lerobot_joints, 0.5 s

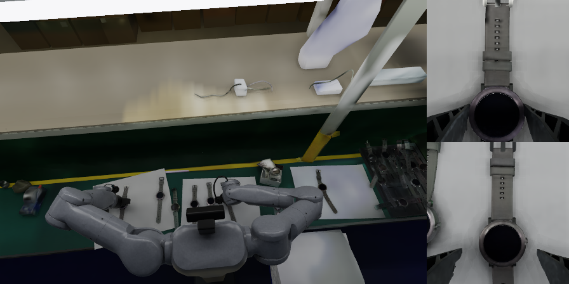R joints -44 -40 3 -122 124 20 -74, 286 -107 44, 20 2 -98, 13 -99 1, 64. L joints 151 32 -84 -91 -118 11 -4, 321 456 21, 21 -2 -98, -7 -100 0, 45. Camera -142 -18 1339, 52 -3 -85, -9 -100 -2
{"right_j1.pos": -43.8, "right_j2.pos": -39.7, "right_j3.pos": 3.4, "right_j4.pos": -121.6, "right_j5.pos": 123.7, "right_j6.pos": 20.0, "right_j7.pos": -74.3, "right_grip.pos": 78, "left_j1.pos": 151.0, "left_j2.pos": 32.3, "left_j3.pos": -84.0, "left_j4.pos": -90.7, "left_j5.pos": -117.9, "left_j6.pos": 11.5, "left_j7.pos": -4.5, "left_grip.pos": 54}

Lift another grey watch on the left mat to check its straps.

{"right_j1.pos": -36.0, "right_j2.pos": -58.1, "right_j3.pos": 0.3, "right_j4.pos": -116.5, "right_j5.pos": 132.4, "right_j6.pos": 4.8, "right_j7.pos": -85.7, "right_grip.pos": 79, "left_j1.pos": 138.4, "left_j2.pos": 33.2, "left_j3.pos": -75.9, "left_j4.pos": -95.8, "left_j5.pos": -117.7, "left_j6.pos": 14.5, "left_j7.pos": -4.9, "left_grip.pos": 39}
